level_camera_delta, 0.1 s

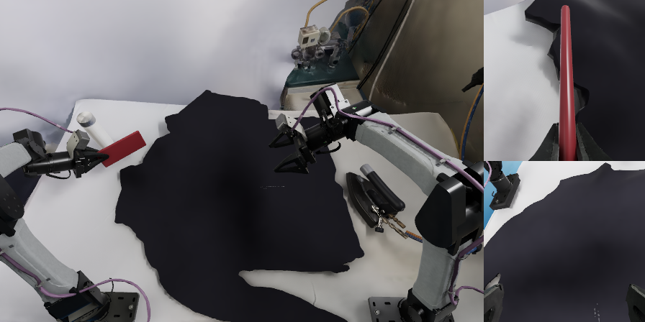R 85 594 359, -85 49 -19, -6 27 96, 88. L -450 707 433, 73 50 47, 61 -15 -78, 9. Camera 816, -1 86 50, 100 1 0

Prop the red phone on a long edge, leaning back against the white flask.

R500502499499500499501 L453521514499492499491
